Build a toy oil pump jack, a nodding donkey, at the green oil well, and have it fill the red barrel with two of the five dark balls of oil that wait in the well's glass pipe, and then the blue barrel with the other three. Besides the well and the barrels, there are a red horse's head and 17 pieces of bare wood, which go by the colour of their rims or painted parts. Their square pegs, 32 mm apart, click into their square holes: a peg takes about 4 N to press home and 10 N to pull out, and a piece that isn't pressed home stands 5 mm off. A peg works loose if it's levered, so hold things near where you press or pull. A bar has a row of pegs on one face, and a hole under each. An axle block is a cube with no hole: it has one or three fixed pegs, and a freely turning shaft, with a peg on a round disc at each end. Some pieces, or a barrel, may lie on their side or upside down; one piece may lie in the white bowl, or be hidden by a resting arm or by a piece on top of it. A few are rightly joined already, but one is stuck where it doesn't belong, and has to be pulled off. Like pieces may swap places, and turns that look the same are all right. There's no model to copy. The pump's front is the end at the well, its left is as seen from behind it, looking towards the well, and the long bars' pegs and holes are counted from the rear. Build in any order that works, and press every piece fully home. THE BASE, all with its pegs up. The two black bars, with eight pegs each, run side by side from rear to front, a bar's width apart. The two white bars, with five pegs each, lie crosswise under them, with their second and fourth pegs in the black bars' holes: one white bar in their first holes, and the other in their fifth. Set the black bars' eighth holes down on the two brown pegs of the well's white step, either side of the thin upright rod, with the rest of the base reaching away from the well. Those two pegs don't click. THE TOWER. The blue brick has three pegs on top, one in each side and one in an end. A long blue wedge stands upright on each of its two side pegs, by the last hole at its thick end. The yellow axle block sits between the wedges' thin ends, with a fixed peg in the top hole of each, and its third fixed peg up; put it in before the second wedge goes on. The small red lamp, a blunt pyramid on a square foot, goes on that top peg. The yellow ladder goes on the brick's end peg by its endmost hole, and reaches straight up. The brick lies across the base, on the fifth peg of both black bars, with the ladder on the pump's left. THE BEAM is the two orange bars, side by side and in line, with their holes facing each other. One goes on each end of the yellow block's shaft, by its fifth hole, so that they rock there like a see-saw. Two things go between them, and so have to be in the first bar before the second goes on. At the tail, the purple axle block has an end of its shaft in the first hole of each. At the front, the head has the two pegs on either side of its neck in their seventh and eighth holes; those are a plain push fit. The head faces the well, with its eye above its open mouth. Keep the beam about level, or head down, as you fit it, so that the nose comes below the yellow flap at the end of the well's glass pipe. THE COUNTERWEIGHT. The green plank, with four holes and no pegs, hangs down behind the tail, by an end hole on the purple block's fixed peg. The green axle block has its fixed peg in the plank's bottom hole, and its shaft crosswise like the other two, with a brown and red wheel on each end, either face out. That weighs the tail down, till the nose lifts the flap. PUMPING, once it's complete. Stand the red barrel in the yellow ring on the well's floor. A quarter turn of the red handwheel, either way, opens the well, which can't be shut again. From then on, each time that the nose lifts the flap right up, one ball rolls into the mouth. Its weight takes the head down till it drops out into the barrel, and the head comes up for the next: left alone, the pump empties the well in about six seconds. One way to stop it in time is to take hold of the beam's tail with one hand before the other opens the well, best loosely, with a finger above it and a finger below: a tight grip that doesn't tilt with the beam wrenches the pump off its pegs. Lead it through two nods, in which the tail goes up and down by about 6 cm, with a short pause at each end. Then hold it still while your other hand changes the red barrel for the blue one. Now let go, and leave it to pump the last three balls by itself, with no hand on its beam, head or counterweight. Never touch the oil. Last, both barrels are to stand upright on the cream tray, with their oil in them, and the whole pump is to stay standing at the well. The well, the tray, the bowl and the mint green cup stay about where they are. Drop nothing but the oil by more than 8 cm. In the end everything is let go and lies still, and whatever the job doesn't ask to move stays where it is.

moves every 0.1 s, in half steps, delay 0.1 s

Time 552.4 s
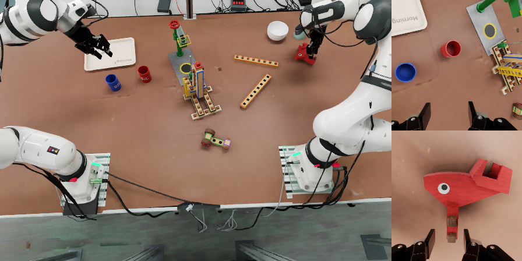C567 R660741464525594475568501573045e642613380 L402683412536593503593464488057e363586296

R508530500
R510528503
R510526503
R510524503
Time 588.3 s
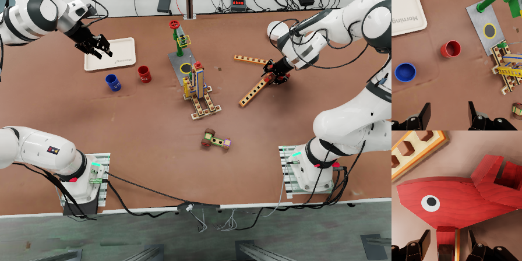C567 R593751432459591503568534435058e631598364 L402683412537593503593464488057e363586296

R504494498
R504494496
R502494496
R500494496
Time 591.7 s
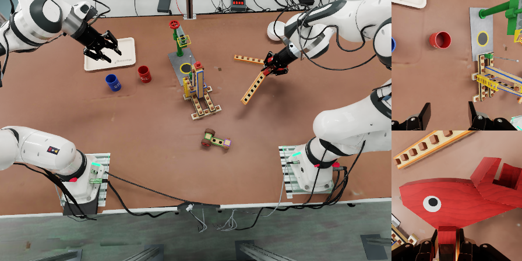C567 R584728427450586499575543450031e627589344 L414680408548588503584453527057e363586293

R447446475513466511490 L546476461491466479500
R443442475515466513490 L548476459489464477500
R445444479513470513490 L544478463491466479500
R443440477515470515490 L544478461489466479500
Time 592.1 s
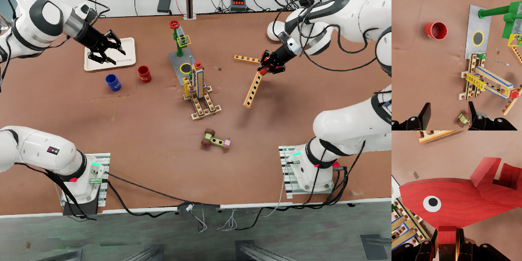C567 R576720422445583494579550466031e625587338 L421678405553584504576450542057e363587289

R439436476517470515490 L544478461487464477500
R445442481515472515490 L540478462489468479500
R443440481517472515490 L540478460487466479500
R439438478517470517490 L542476460487466479500
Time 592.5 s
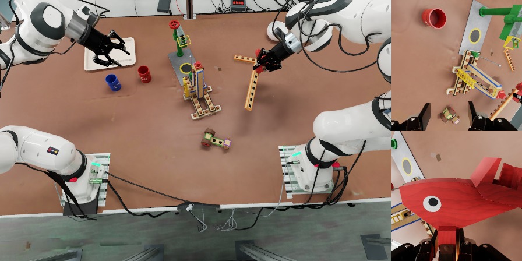C567 R568712418439579490579558481031e623586331 L426676401559581505565449556057e362588286

R443442483517472517490 L538478462487468479500
R441438483517472517490 L540478462487468479500
R437434484519472519490 L540478462485466477500
R441438489517474517490 L536478464485468479500
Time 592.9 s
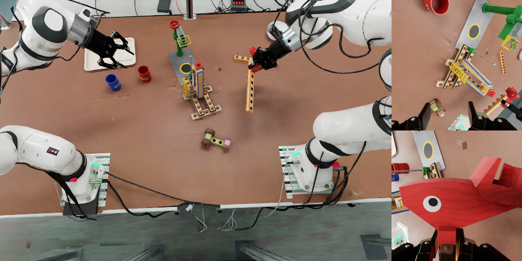C567 R560703413434574486575566497031e622586326 L433674398564577506553450569057e362588284

R439436488519474519490 L536478462485468479500
R437434486519474521490 L536478462483466479500
R443438489517476519490 L534478464485468479500
R441438487519476521490 L534480462483468479500
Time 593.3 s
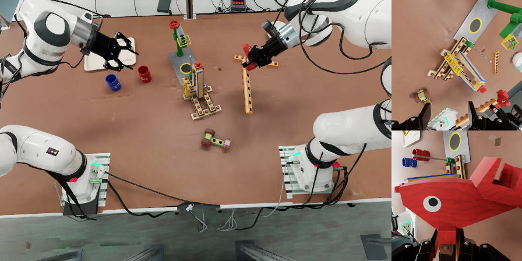C567 R551694408430569482568572513031e622585321 L439671395569572507539454580057e361589281

R437434486521474523490 L536478460481466479500
R444444491519478521490 L530480464483470481500
R441444489521478523490 L532480464481468479500e469520454
R435444486523476525490 L534478462477466477500e469520454
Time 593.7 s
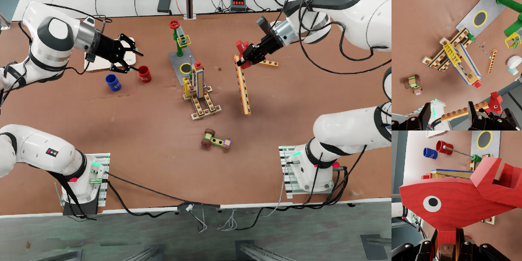C567 R543686404425563479557577528031e622585318 L445669392573568509526461588057e360590279

R446454491517480521490 L526482465481472479500
R443454489519478521490 L526480463479472479500
R435450486523478525490 L530478464477468477500
R446458493519482521490 L522480469481472481500
